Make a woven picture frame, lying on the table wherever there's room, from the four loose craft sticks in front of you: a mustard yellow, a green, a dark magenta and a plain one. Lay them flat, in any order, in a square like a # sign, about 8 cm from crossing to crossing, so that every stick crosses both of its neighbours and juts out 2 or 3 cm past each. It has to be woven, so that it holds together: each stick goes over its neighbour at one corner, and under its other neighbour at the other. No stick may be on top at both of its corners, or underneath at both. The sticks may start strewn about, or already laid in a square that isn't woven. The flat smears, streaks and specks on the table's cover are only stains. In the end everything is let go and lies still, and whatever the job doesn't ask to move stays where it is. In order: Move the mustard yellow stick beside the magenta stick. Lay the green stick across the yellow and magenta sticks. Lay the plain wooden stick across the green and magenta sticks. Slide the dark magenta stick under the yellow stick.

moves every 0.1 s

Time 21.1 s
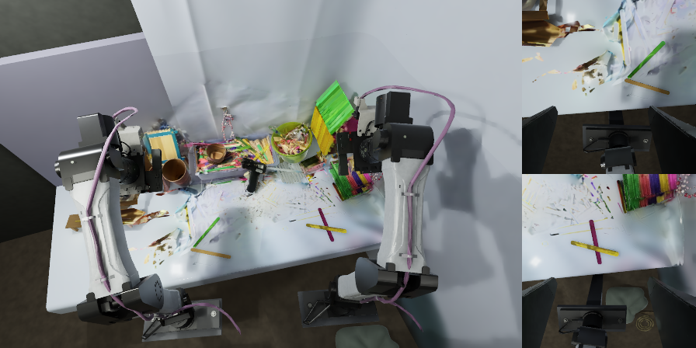C558 R559658356498586550600500505087 L425664338491587549599501516087

R499503499500497500492
R497505499499494499492
R491518496499483497484
R485527494499472496484
R478542489498459496484
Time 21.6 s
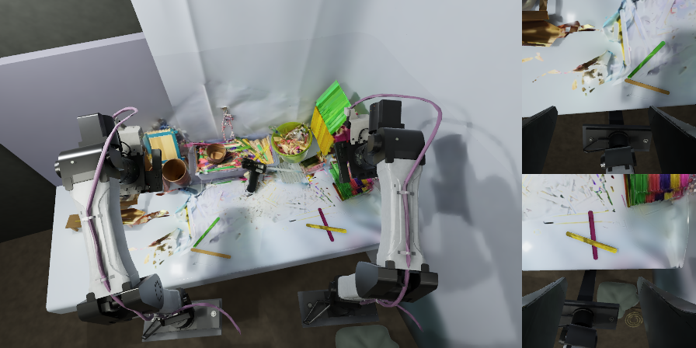C558 R557668355493590544598498520065 L425664338491587549599501516087

R474548488500451496484
R472554487500447497484
R472557487500446497484
R473559488501447499491
R475560489502449500500
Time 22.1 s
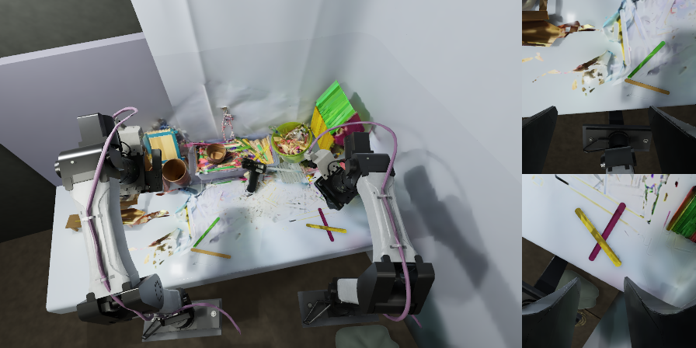C558 R546695347475593525569499573041 L425664338491587549599501516087

R477561490502453501500
R478562492502456502500
R482557494501464502500
R485554494500471502500
R488536497501480503500
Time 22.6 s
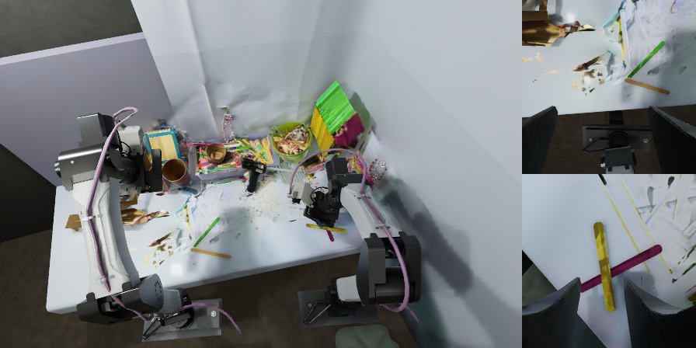C558 R540721342467594510530500595041 L425664338491587549599501516087

R490521498501487503500
R492512501502492503500
R493512501502495503500
R494512500501497503500
R494511499500497503500
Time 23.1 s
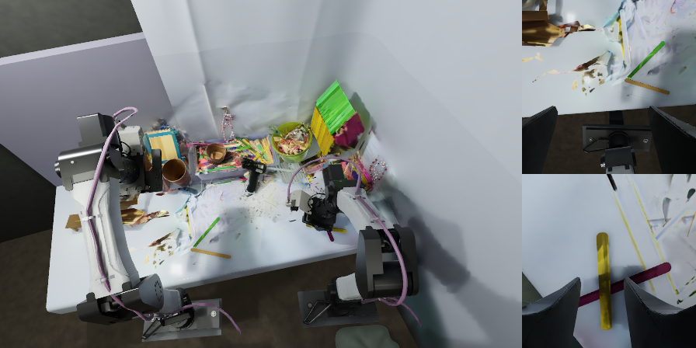C558 R539727341467594509523499597041 L425664338491587549599501516087

R494507500500497503500
R493506500500498503500
R493504501501498503500
R494502501500498503500
R494501500500498503500
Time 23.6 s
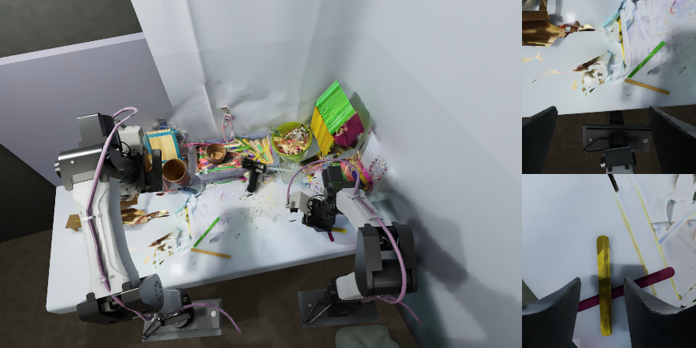C558 R539729341467594508523499597041 L425664338491587549599501516087

R494500501500498503500
R494500501501498503500
R494499501501498503500
R495500501501498503500
R496500501
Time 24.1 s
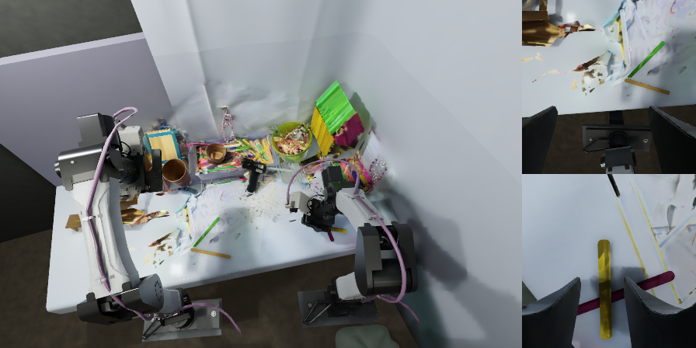C558 R538729341465593508522500598041 L425664338491587549599501516087

R497500501
hold
hold
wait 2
R501501500
R502502500
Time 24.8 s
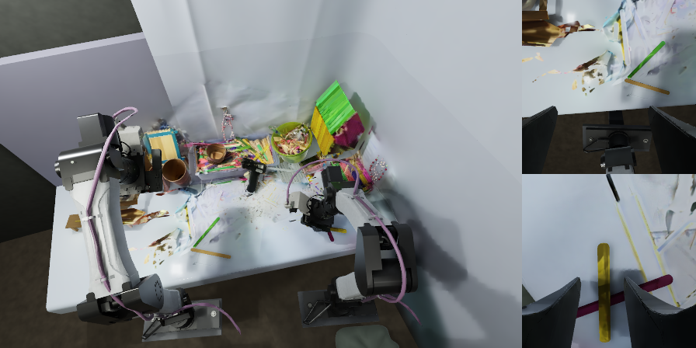C558 R537729341463593508521499598041 L425664338491587549599501516087

R502507500
R502511500
R502511500
R502510499
R502507499
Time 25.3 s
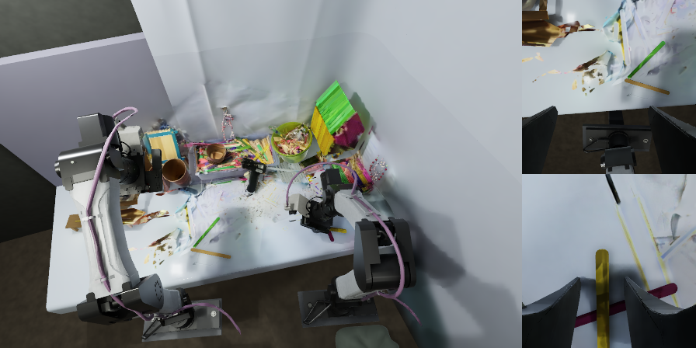C558 R537733342463593508520499598041 L425664338491587549599501516087

R503505498
R502505498
R502505497
R502505497
R502505497
R502505497
R502505497
R502505497
R502505497
R502505497
R503505497
R502505497
R502505497
R502505497
R501504497499500500492
R500504498499500500492
R501505498499501500484
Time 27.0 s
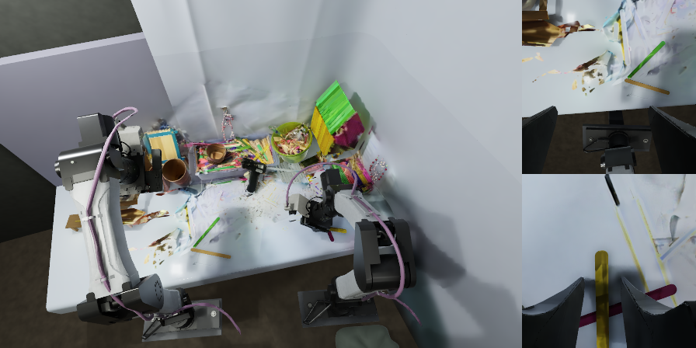C558 R537733342463592509520499598031 L425664338491587549599501516087

R502504498499501499484
R502504497498501499484
R503503497498501498486
R503503497498501498489
R503503497498501498492
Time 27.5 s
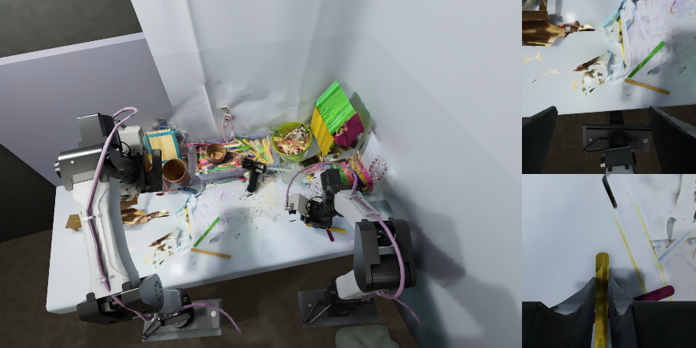C558 R537733342462592510520498598011 L425664338491587549599501516087

R503502497498501498495
R503502497498501498495
R503502497
R503501498
R502493506502500499490
R502484514505500499490
R502476511504500499490
R501469510504500500490
R489470528504505500490
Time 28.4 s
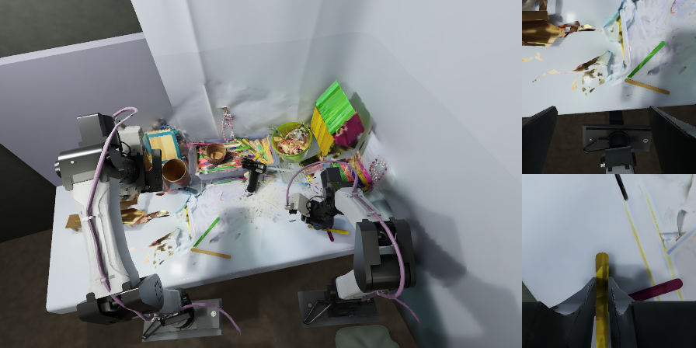C558 R538730340464593505520503598011 L425664338491587549599501516087

R479473546506509501490
R471484557505513501490
R470497555502516501490
R480501539502514501490
R489501524502510502490
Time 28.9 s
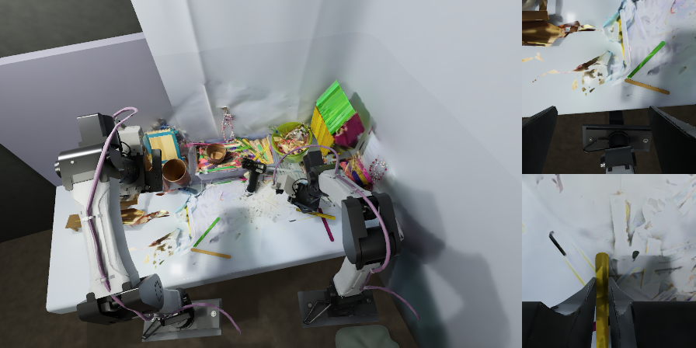C558 R529731356466594508531503595011 L425664338491587549599501516087

R496495514504506502490
R497493513505504502490
R497492512504502502490
R498492509504502502490
R497492509504501502490
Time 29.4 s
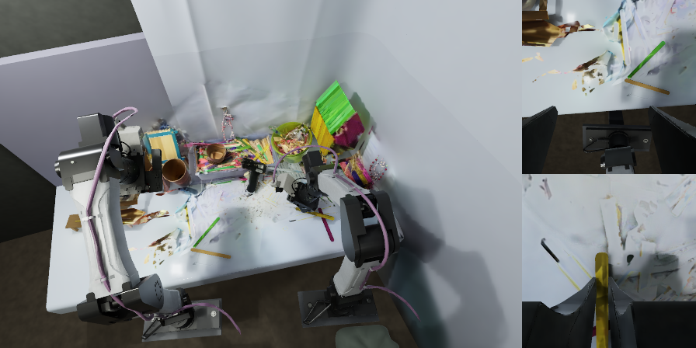C558 R528732357466594510534502594011 L425664338491587549599501516087

R497491509504501502490
R498493509504501502490
R498495509504501502490
R498496507503501501490
R498498505
R499498504
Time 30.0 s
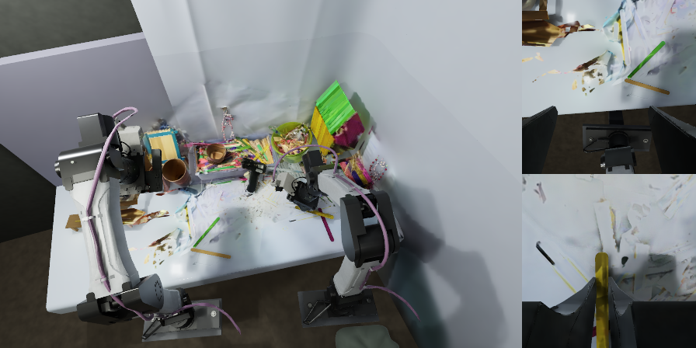C558 R528732359466593512534500594011 L425664338491587549599501516087

R499498504
R499497503
R499497503
R499497503
R499497503
R499497503
R499497503
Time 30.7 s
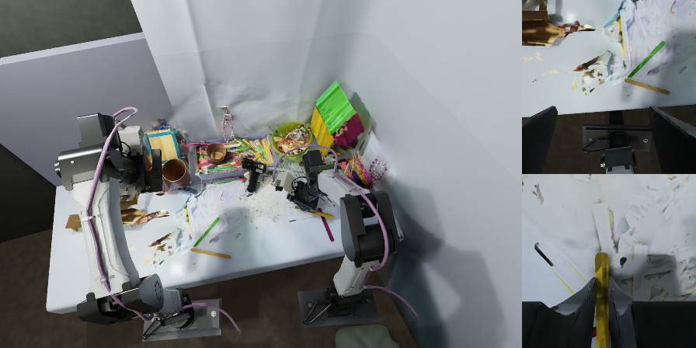C558 R528732359466593512535500594011 L425664338491587549599501516087

R499497502
R499498502
R499498502
R499498502
R499498501
R499498501
R499498501
R499498501
R499498501
R500498501
R499498501
R499498501501500501530
R500497501501500501530
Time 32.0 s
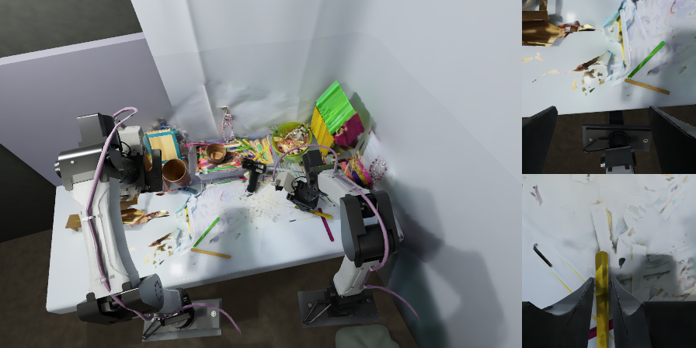C558 R528732359466593513535500594027 L425664338491587549599501516087

R500491501500500501523
R500485501
R499477502
R498471505503500501500
R508475502503500501500
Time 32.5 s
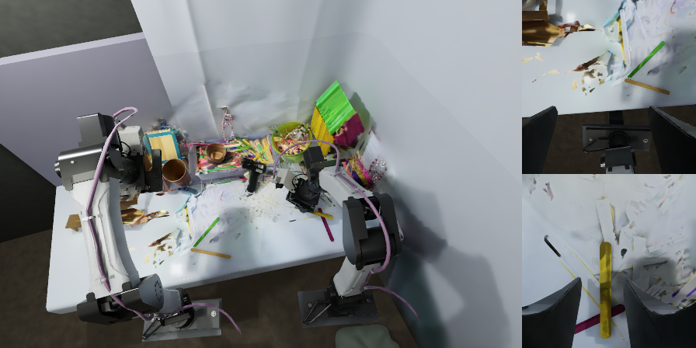C558 R528727359466593512535501594039 L425664338491587549599501516087

R517482498
R524496494
R529506494
R520514491
R510517492
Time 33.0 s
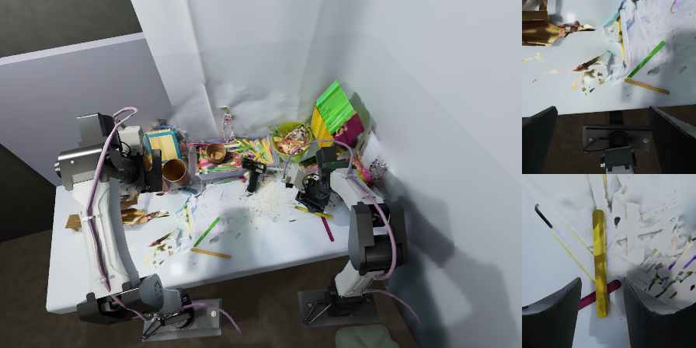C558 R536725358466593514537499593039 L425664338491587549599501516087

R503515494
R503514494
R503514494
R503513494
R503512493497500501500
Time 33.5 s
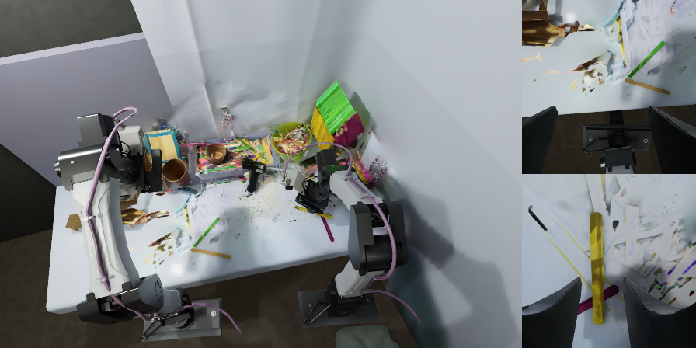C558 R535727358466593516535497594039 L425664338491587549599501516087

R503512492496500500500
R504511492496500500500
R504510493496500500500
R504510493497500500500
R504510493497500500500
R503509494497500500500
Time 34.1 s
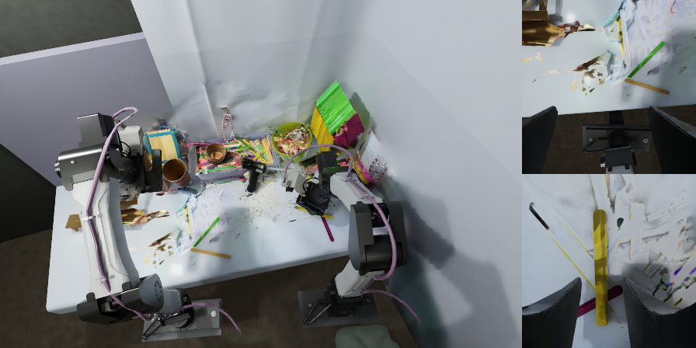C558 R536729357466593515536498593039 L425664338491587549599501516087

R502506497
R500504498
R500502499
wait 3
R498501501
R496502502
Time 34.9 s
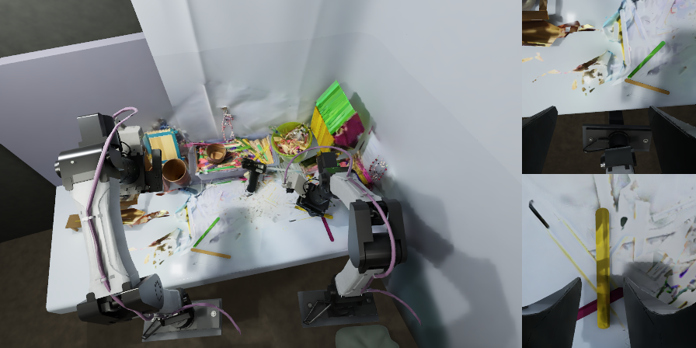C558 R536730356466593514535499594039 L425664338491587549599501516087

R495505502
R494508501
R496508499
R497507497
R497503497
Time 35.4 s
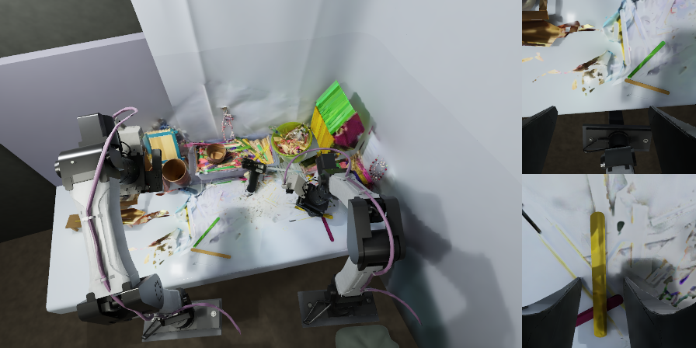C558 R536733357466593514535499594039 L425664338491587549599501516087

R497502498
R497502498
R497502498
R497502498
R497502498
R497502498
R497502498
R497502497
R497502498
R497502498
R497502498
R497502498
R498502497499500500492
R500503496499500500492
R500503496499500500484
R500503495499500500484
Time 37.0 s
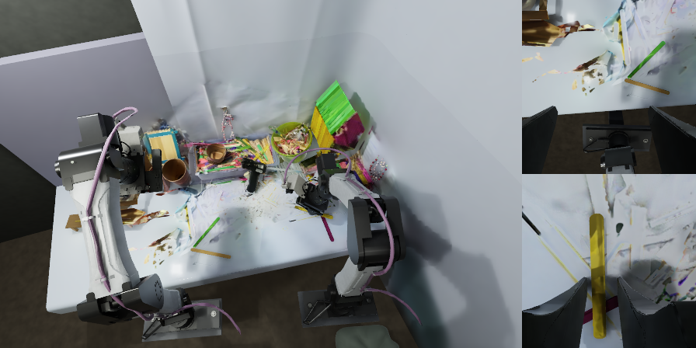C558 R536733358465592515535498594024 L425664338491587549599501516087

R500503495498500499484
R500503495498500499487
R500502495498500499489
R501502495498500499491
R501502495498500499495
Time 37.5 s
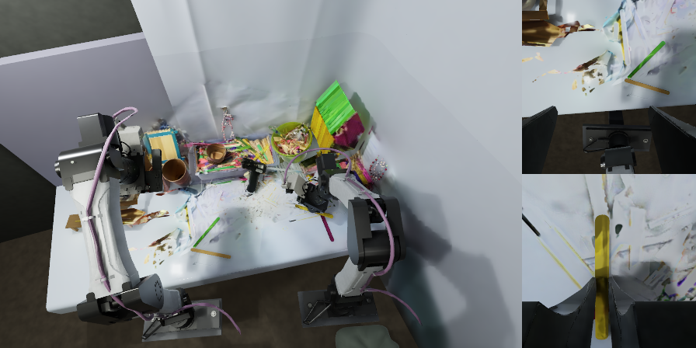C558 R536733358465592515535498594011 L425664338491587549599501516087

R501502496498500499495
R501501497498500499495
R501501497
R501492505502500499490
R500483512505500500490
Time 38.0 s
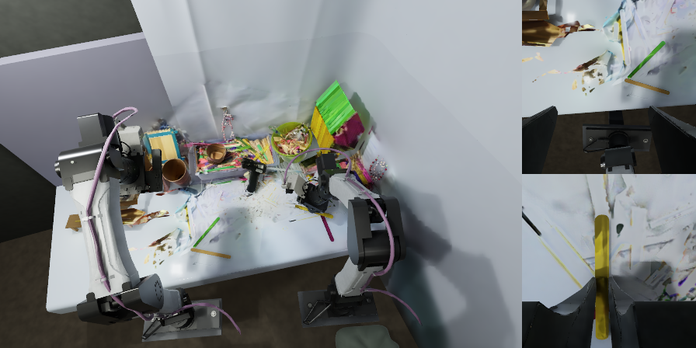C558 R536733357465592514535499594011 L425664338491587549599501516087

R500476510504500500490
R500468509503500500490
R499472513505500500490
R497478520509500500490
R497483519509500500490
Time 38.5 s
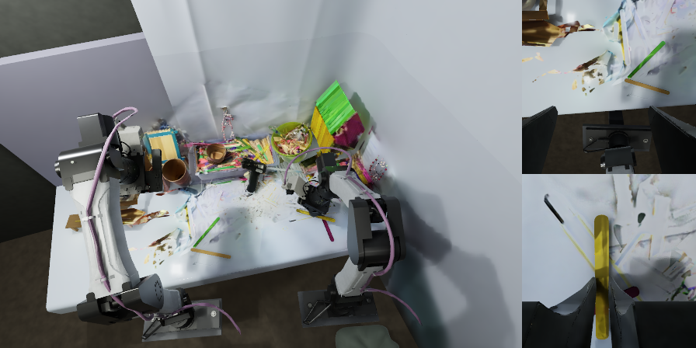C558 R536731353466594507535506593011 L425664338491587549599501516087

R496484517508500500490
R496489517508500500490
R496493517508501501490
R497494517508501501490
R497496513506501501490
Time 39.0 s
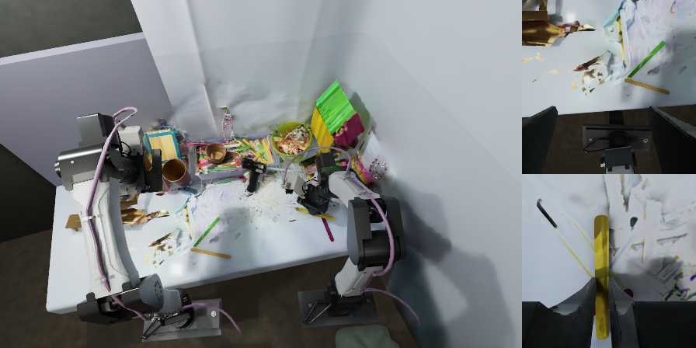C558 R536731355466594509535504594011 L425664338491587549599501516087

R497495511505500500490
R497494511505500500490
R497494511505500501490
R498494511505500501490
R498495511505500501490
R498497511505500501490
R498498509504500501490
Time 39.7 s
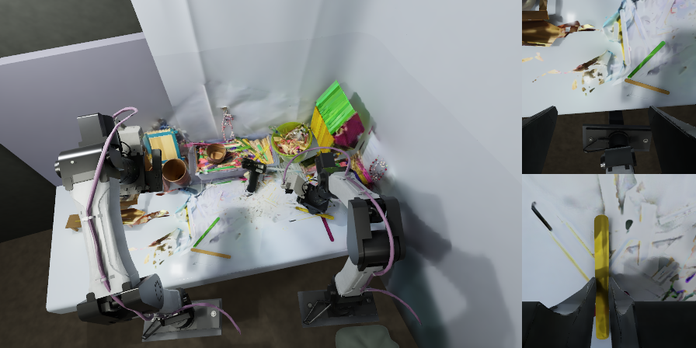C558 R536732356466593511535502594011 L425664338491587549599501516087

R498499507
R498499506
R498498506
R498497506
R498497507
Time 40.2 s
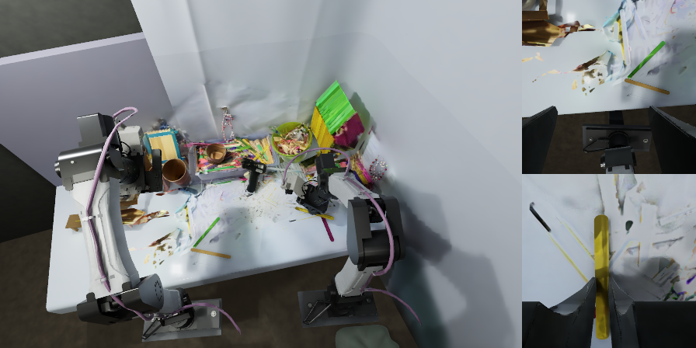C558 R536732356466593512535501594011 L425664338491587549599501516087

R498497507
R498497505
R498497504
R499497503
R499497503
R498497503
R499497503
R499497503
R499497503
R499497503
R499497503
R499497503
R499498502
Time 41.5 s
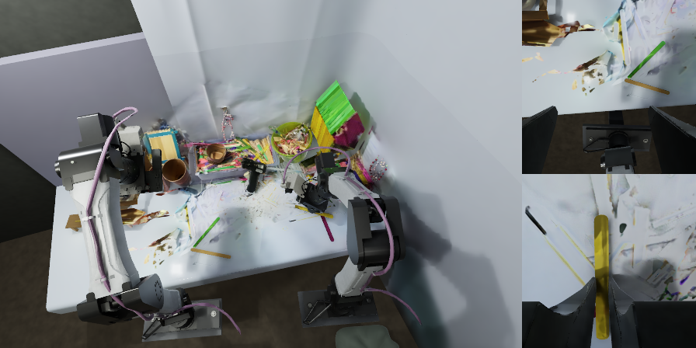C558 R535732357465593513535500594011 L425664338491587549599501516087

hold
hold
hold
R500499500500500500530
R500499500500500500530
R500493501500500500522
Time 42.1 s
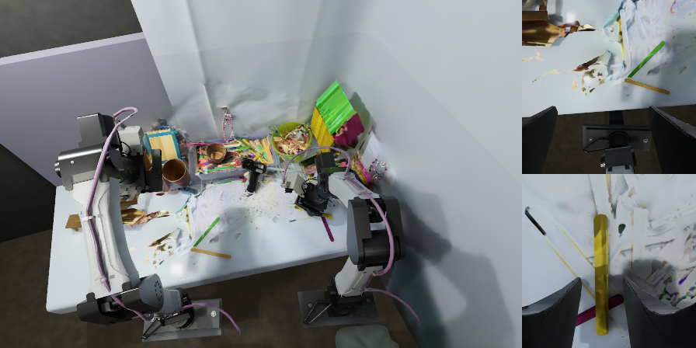C558 R535732357465593513535500594039 L425664338491587549599501516087

R500487500
R500480499
R500475499
R495473500502499500500
R491475500502497500500
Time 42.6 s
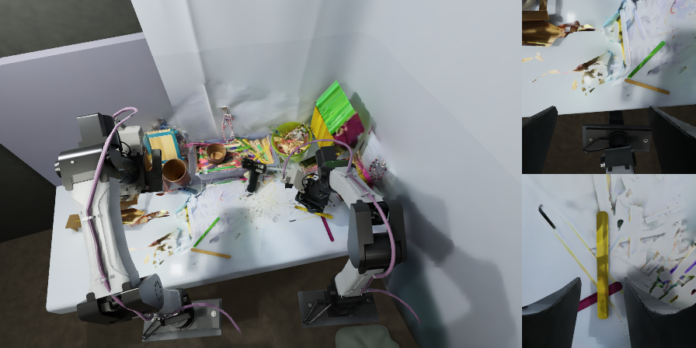C558 R534724357465593512534501594040 L425664338491587549599501516087

R473484494501490500500
R459491489501483500500
R441495483501476500500
R432497481500472500500
R427499480500469499500
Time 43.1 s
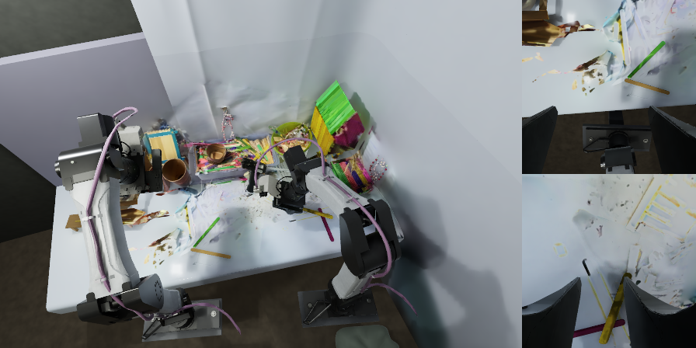C558 R511720352462592504505498600040 L425664338491587549599501516087

R427503480498468499500
R428506479498468498500
R428506481499468498500
R428505481500467499500
R428506482500466499500
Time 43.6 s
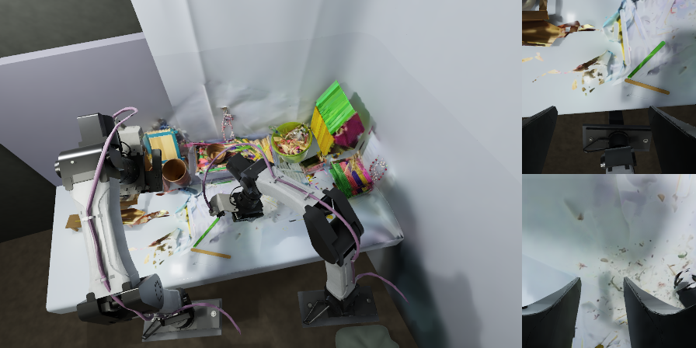C558 R478719341465593486461499592040 L425664338491587549599501516087

R429506483500466499500
R428507484500465499500
R436507486500468500500
R442508488500471501500
R462513493500479500500
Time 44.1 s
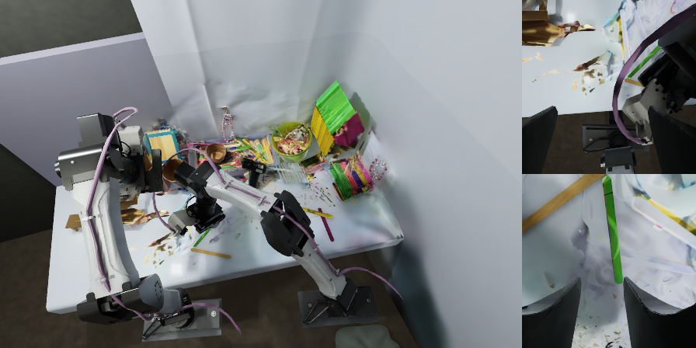C558 R450719333474593473428499569040 L425664338491587549599501516087

R477519498501485501500
R494523500500491499500
R501523500499495498500
R503522500499497498500
R505523499498497497500
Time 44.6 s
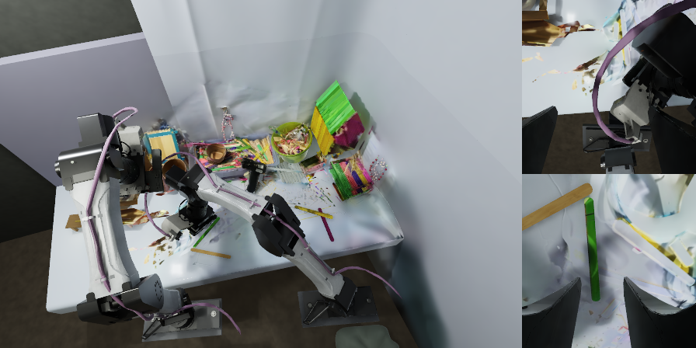C558 R445722333473592473422496563040 L425664338491587549599501516087

R509524497497498495500
R508523497498498495500
R508523497497498495500
R509521497497498495500
R509520497497498495500
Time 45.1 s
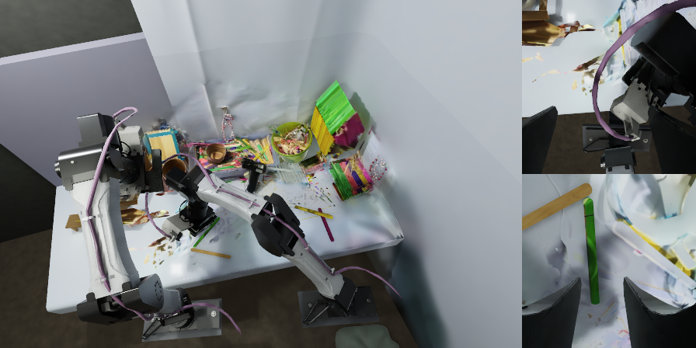C558 R445723333473592473422496562040 L425664338491587549599501516087

R509519496497498495500
R509519496497498495500
R509519497497498495500
R508517497498499496500
R506511498499499497500
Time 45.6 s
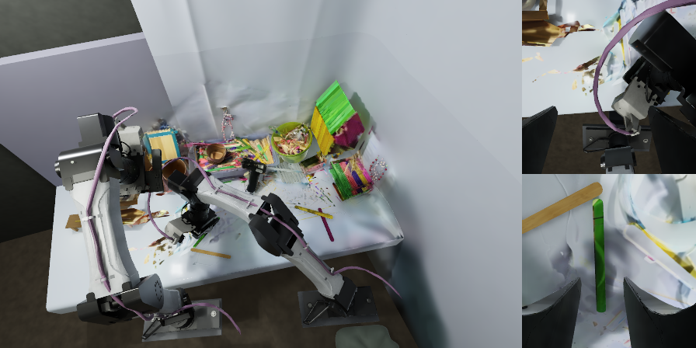C558 R446727332477593471421500561040 L425664338491587549599501516087

R502503500
R500499502
R500499502
R500499502
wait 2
R498500499
R497501497
R497506497
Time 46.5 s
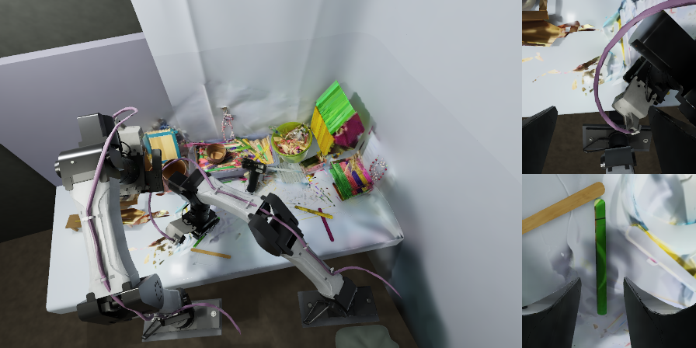C558 R446728332477593470421500561040 L425664338491587549599501516087

R498511496
R500513495
R501512495
R502510496
R503509496
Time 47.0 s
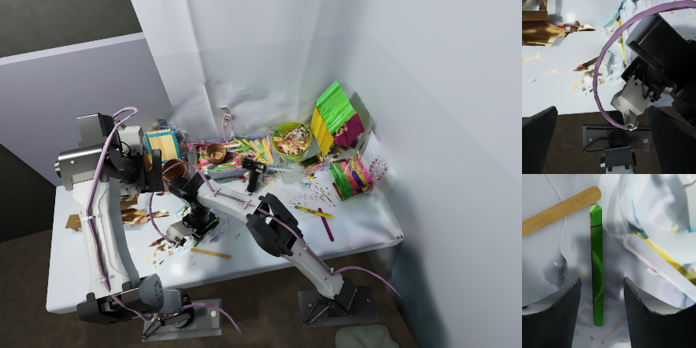C558 R446732332477593471420499560040 L425664338491587549599501516087

R503506496
R502503497
R501502497
R501502497
R501502497
R501502497
R501502497
R502502497
R502502497
R502502497
R502502497
R502502497
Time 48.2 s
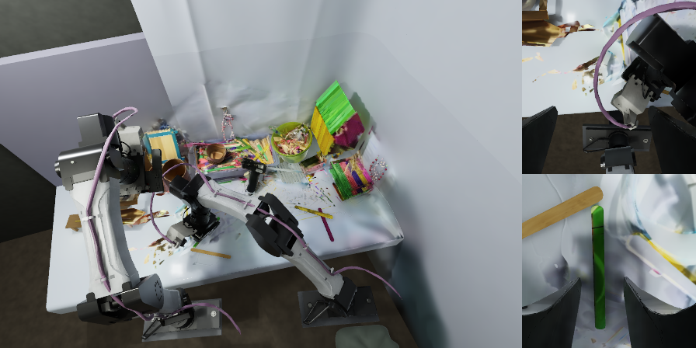C558 R446733332476593471420499561040 L425664338491587549599501516087

R502502497
R501502497
R501502497
R502502498
R502502498499500499492
R503502499499500499492
R503503499499500499484
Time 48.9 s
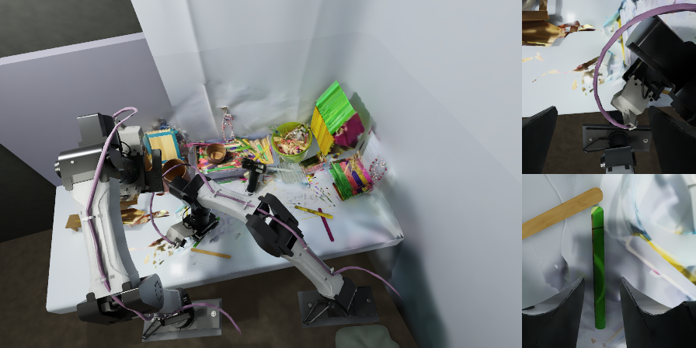C558 R446733332477593471420499561031 L425664338491587549599501516087

R503503499499500499484
R503503499499500499484
R503502499499500498487
R503502499499500498489
R502502499499500499492
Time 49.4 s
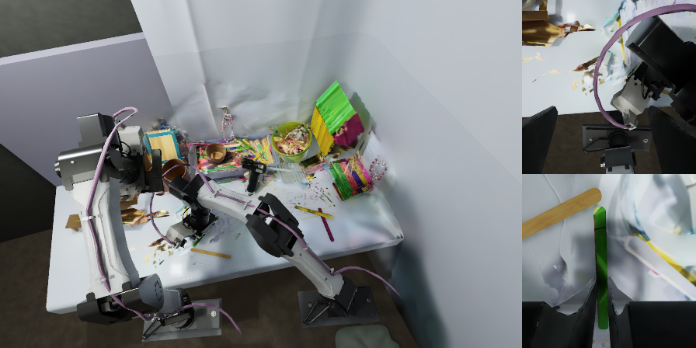C558 R446733332476593471420498561009 L425664338491587549599501516087

R502501500499501499493
R502501500499501499495
R501501500499500499495
hold
R494492504501500502492
R488484508503501505492
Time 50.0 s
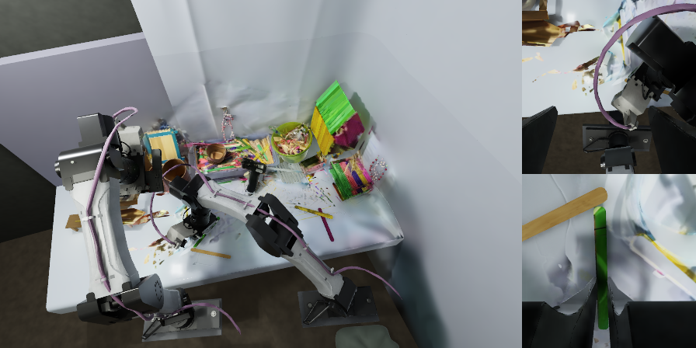C558 R447733331478593470420500561009 L425664338491587549599501516087

R489476507502501504492
R492468505502500503492
R495463506502504504492
R498463507503507505492
R512470509503522504492
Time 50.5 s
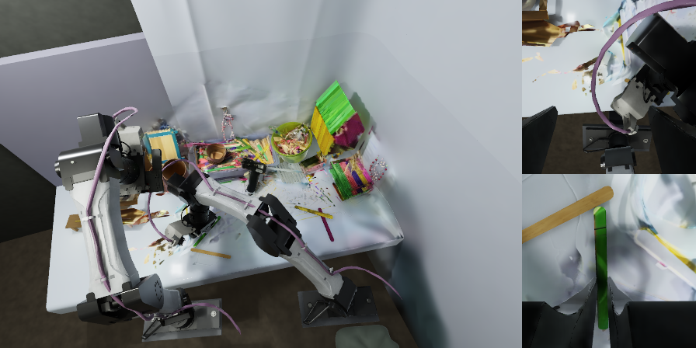C558 R448729330481593469422505562009 L425664338491587549599501516087

R525471511503535504492
R541468515504551504492
R552465522504563504492
R558467524504570503492
R560472523503573502492
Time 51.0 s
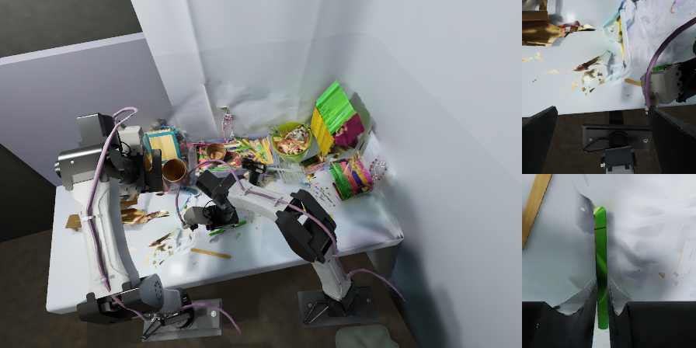C558 R465727336467594490477502597009 L425664338491587549599501516087

R561476521502575502492
R562478522503576502492
R562478524504576503492
R562479525506576503492
R562480526507576503492
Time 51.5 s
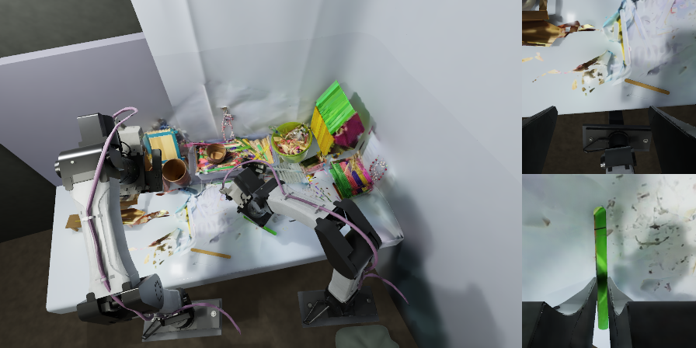C558 R490726343474595516556502583009 L425664338491587549599501516087

R563481526508576503492
R564481526509576503492
R565482525510575502492
R560488522510569501492
R554494520510562501492
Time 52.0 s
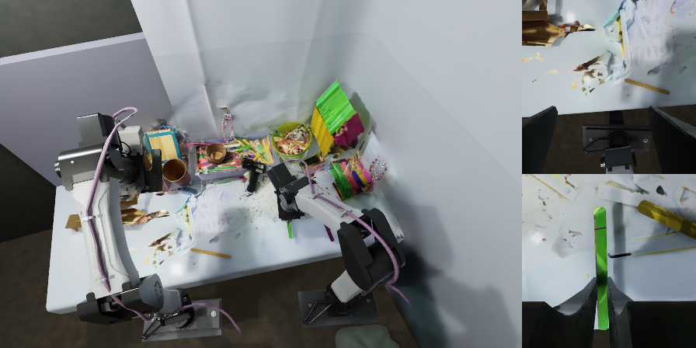C558 R519726350502596529600497505009 L425664338491587549599501516087

R539498517510545501492
R526499515510531501492
R513499513509518501492
R507499514509511501492
R505498513508506500492
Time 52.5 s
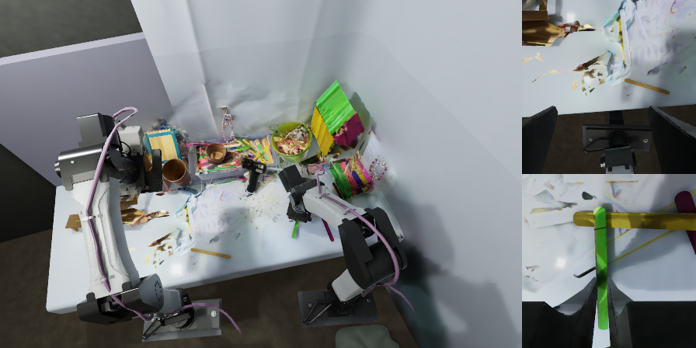C558 R530731351513595529594497466009 L425664338491587549599501516087

R505498511507504500492
R505495511506504500492
R505494510506503499492
R505494510506503499492
R505493510505503499492
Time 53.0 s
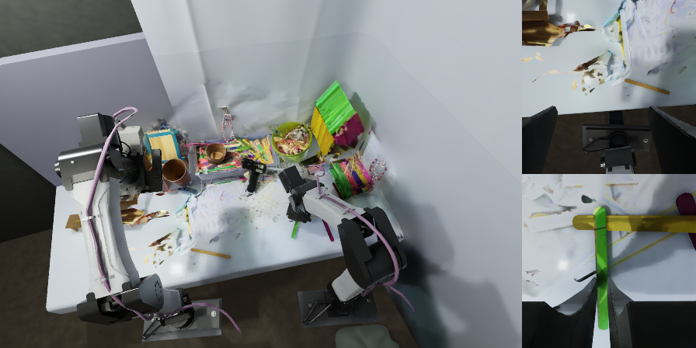C558 R530731352513595530594498465009 L425664338491587549599501516087

R505495509505503499492
R505497510505503499492
R505498509505502500492
R504499508504502500492
R504498506503502499492
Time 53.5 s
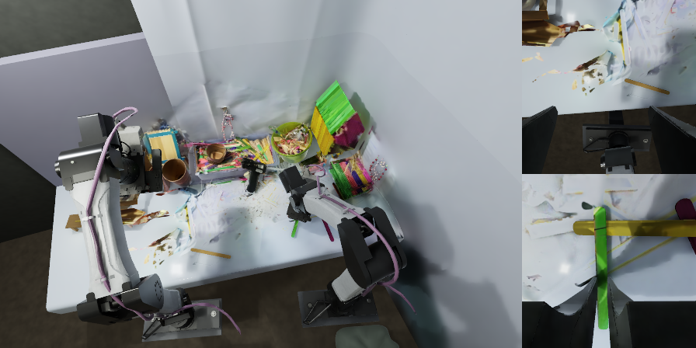C558 R530732353514594531593498464009 L425664338491587549599501516087

R504498505503502499492
R504498505503502499492
R504498505503501499492
R504498505503501499492
R504498505503501499492
R504498504
R503497503
